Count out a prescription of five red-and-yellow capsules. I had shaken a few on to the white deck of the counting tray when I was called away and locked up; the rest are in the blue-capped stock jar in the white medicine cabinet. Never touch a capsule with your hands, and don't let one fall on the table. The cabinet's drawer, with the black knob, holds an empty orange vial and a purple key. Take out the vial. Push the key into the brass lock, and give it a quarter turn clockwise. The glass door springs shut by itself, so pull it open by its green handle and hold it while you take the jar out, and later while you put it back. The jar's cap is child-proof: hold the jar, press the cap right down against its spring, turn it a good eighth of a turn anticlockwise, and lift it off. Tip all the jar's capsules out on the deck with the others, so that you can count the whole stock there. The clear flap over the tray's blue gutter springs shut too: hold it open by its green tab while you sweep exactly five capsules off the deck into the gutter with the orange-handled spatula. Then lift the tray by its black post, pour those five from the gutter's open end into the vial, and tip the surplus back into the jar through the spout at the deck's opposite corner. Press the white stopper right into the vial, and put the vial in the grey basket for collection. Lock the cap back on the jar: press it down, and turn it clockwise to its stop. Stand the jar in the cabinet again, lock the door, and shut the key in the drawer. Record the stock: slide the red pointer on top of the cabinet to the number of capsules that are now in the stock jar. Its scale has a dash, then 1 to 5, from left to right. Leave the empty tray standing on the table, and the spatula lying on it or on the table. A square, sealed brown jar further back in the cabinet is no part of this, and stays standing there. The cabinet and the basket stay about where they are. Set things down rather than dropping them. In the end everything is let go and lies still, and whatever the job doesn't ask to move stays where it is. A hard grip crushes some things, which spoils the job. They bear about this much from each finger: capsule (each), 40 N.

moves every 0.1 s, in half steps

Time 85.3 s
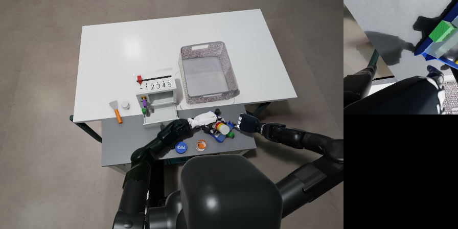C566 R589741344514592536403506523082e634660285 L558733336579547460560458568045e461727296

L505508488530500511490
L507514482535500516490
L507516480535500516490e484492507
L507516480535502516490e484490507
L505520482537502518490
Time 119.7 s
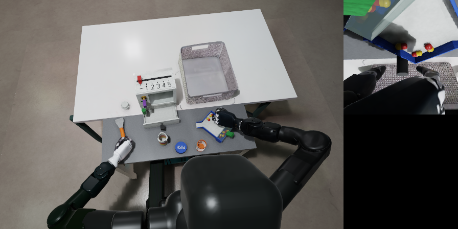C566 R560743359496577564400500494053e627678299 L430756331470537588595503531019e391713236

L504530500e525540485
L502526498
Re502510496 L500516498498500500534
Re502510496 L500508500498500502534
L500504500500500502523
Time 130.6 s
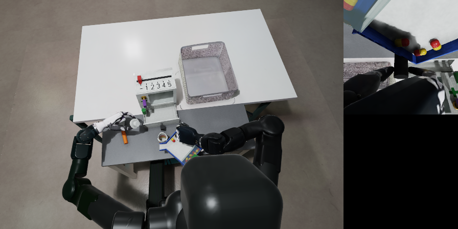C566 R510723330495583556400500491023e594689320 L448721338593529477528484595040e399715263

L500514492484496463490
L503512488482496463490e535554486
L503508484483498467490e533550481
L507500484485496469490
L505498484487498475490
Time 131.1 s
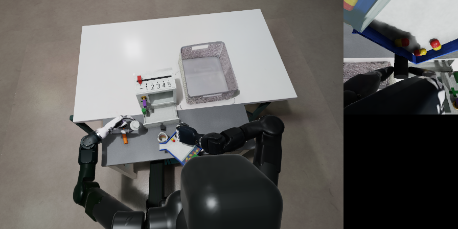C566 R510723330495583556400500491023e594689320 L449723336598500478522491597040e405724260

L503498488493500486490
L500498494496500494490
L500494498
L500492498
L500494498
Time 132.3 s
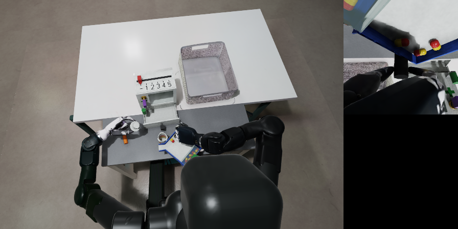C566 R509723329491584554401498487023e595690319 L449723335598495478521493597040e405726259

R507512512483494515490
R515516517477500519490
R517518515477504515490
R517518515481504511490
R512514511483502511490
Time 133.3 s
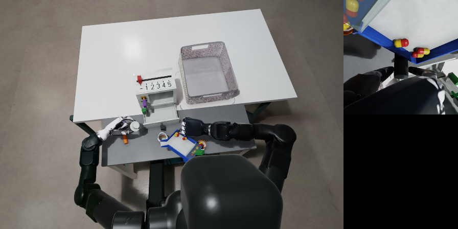C566 R512727334470591529405472489023e608696312 L449723335598495479521493597040e405726259

R510502510485502513490
R510504508483502511490
R510504508483502511490
R510502508485502511490
R510504508483502511490
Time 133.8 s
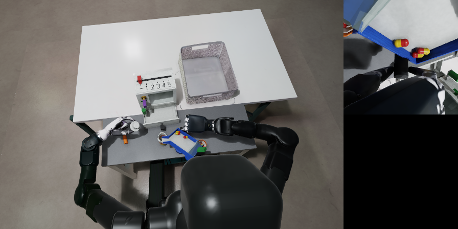C566 R513728336462591518408462494023e611698310 L449723335598495479521493597040e405726259

R508504506483502513490e512490495
R508504506485502513490e512486495
R512502511486502509490
R508498510492502506490
R504498504
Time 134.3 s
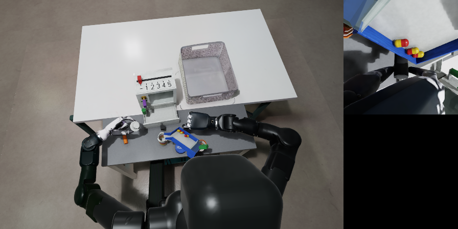C566 R515729338455589509411455499023e613697309 L449723335598495479521493597040e405726259

hold
hold
hold
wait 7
R496496496510500492490
R490496490523500483490
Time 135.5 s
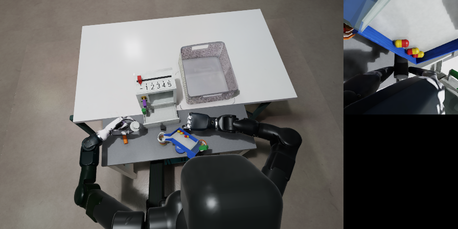C566 R515729337458590512409458497023e612697309 L449723335598495479521493597040e405726259

R486492489529500477490
R485488485529498477490
R483486485529498479490
R481488485529498479490
R481484485529498479490
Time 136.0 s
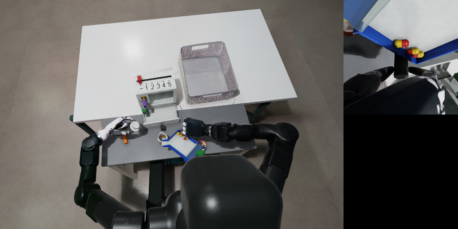C566 R513729334477591534403479490023e607692313 L449723335598495479521493597040e405726259

R479478485531496479490
R496466506529506483490
R513462527525516487490
R519472533518518491490
R515484525512512495490
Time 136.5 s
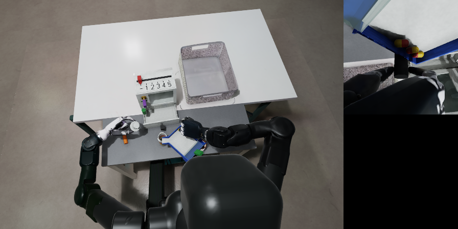C566 R515723336492585552400493495023e602686317 L449723335598495479521493597040e405726259

R511494519508508496490
R511496517508508498490e500518498
R509496516506510498490e498522498
R507500512504508498490
R508502510506506496490
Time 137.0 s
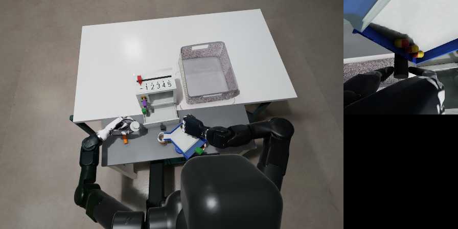C566 R518723340498582557400496502023e602688316 L449723335598495479521493597040e405726259

R506500510504506498490
R502500504
Re498512500
Re500512498
hold
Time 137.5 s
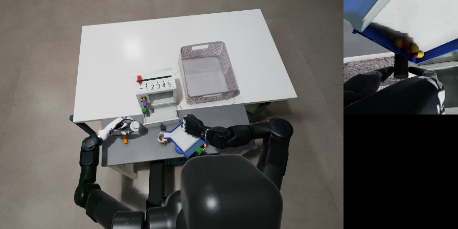C566 R518722340499582557400496503023e601689316 L449723335598495479521493597040e405726259

hold
hold
hold
hold
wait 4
R498492498502498490490
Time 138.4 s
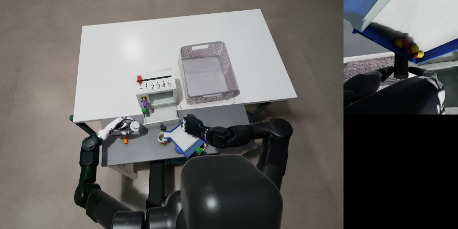C566 R518722340500582558400498504023e600689317 L449723335598495479521493597040e405726259

R496484494505498478490
R488476493507498474490
R480470495509496474490
R476472497507496474490
R476472499507496472490e435418517
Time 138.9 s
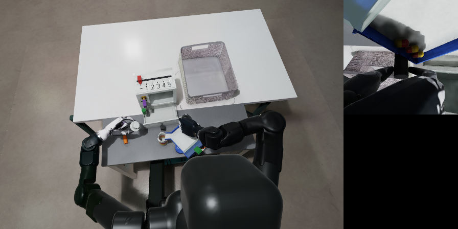C566 R517719339518578560402519504023e590679321 L449723335598495479521493597040e405726259

R476470499507496472490e433406511
R476464501509498474490
R482470503507498486490
R488484501504498494490e480470499
R498496502e494482498
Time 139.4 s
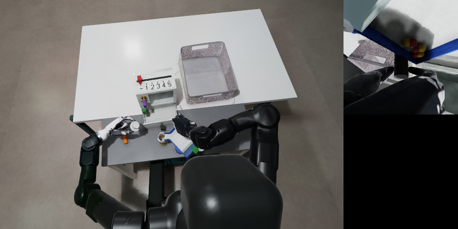C566 R513715339527572564406533503023e580667323 L449723335598495479521493597040e405726259

hold
hold
hold
hold
hold
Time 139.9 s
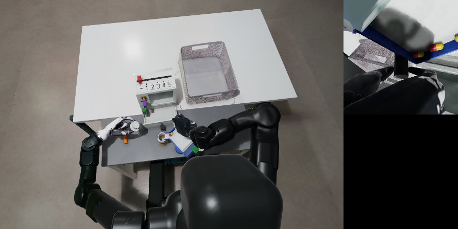C566 R513715339528572564406533504023e580666322 L449723335598495479521493597040e405726259

hold
hold
hold
hold
hold
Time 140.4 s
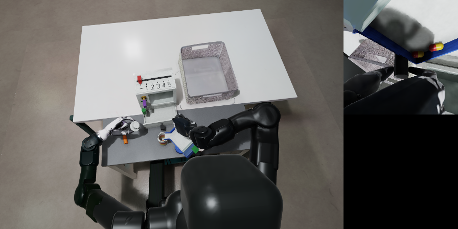C566 R513715339528572564406533504023e580666322 L449723335598495479521493597040e405726259

hold
hold
hold
hold
R494492502500498494490
R486486503503496488490
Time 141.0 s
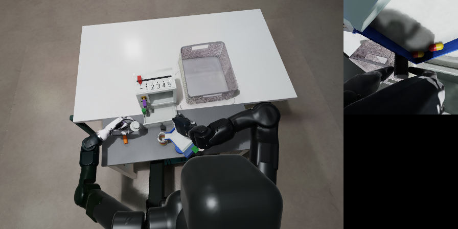C566 R513715339529572563406535504023e578664322 L449723335598495479521493597040e405726259

R480480503505496484490
R480480499505498482490e449428486
R482480497505498482490e445420481
R482470501509496482490
R480470501509498482490
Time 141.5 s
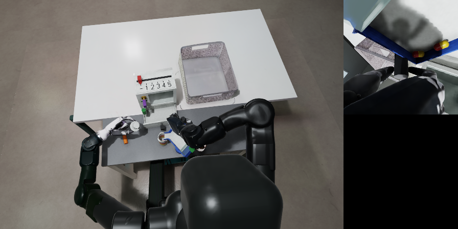C566 R509711339538566564412547504023e568652320 L449723335598495479521493597040e405726259

R482478499507498482490e445442475
R482484499503498482490e445440471
R482478503503498482490
R482480507499500484490
R484490507495500486490e461466476
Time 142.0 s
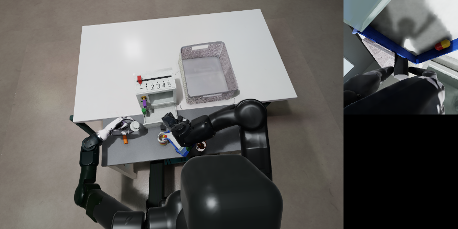C566 R506708339547562563419559503023e558642315 L449723335598495479521493597040e405726259

R486494509493502488490e463466476
R489490512493502486490
R489492512491502488490
R492496510488504489490
R494500506494502494490e478488489
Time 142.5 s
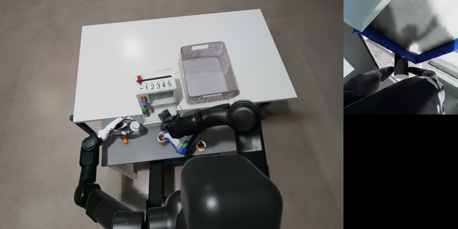C566 R503707342555563556425566500023e551639312 L449723335598495479521493597040e405726259

R498500504e486488489
hold
hold
hold
hold
R508500490512496509490
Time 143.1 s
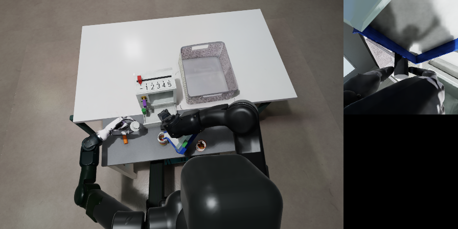C566 R503707342554562557425566501023e551638311 L449723335598495479521493597040e405726259

R515502483525492519490
R531514483519492529490
R541524490506496534490
R548536500496500538490 L514498501502502500490
R548542504492502540490 L530498499502504500490
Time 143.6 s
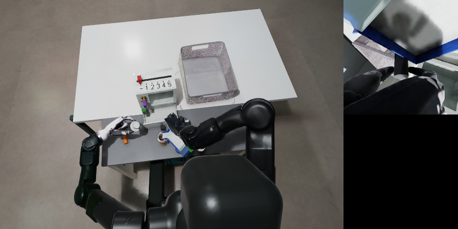C566 R508710339532566567409542502023e566640314 L450722335597495478522492597040e406726259

R560514511491502528490e621556522 L554498498504508498490
R569482515491502516490e624534502 L572500497504512498490e535528516
R573484529495502516490 L580498496504514498490e541530520
R574502537497500516490 L578492498506512494490
R580522538495500514490 L576492497506512496490
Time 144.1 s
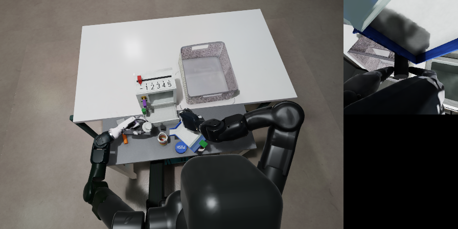C566 R521710344519573565404528497023e591649314 L465722334595495470530488595040e413731262

R582534538495502512490e605554479 L572494499506512496490
R578540538495502512490e597560476 L570494499506512496490
R576546538493502514490 L566494499504510498490
R559536527496502510490 L550496498504508498490
R559538527496504508490 L552496498504508498490e535514518
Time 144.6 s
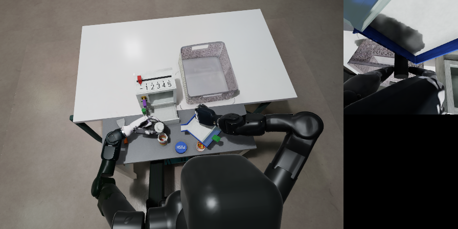C566 R535717352510576564402518494023e610660309 L479722333592495462537485592040e419734267

R557542529498500510490 L560496499504510498490
R567550533496500510490 L570492497504512496490
R559544523494502506490 L554492498504510498490
R555546523496502506490 L550496498504508498490
R551548526498500510490 L554496498504508498490
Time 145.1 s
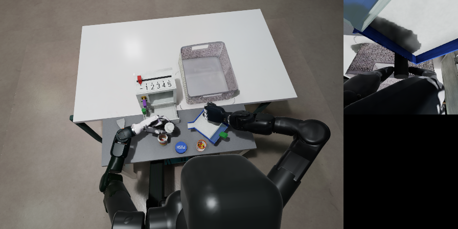C566 R545725358501577564401509490023e619667305 L492721333589494455543482588040e427737271

R561560529496500510490 L562496499504510498490
R551550520496502506490 L548496498504508498490
R543556516496502506490 L542496500504506498490e537508516
R533564514498498508490 L542498500504506498490e539510514
R535572514496500508490 L544494500502508496490
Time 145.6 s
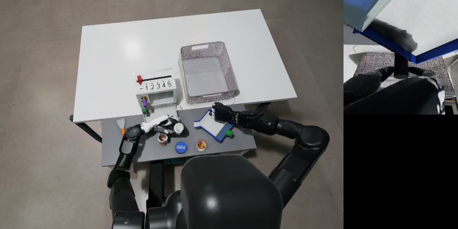C566 R555737364494578563401502488023e623675302 L503721332586494450548479585040e434738274

R524566505496502504490 L540494500502506498490
R510554500 L536496500504506500490
R496536498 L522498497
R496524498 L512498499
R498512498500500502535
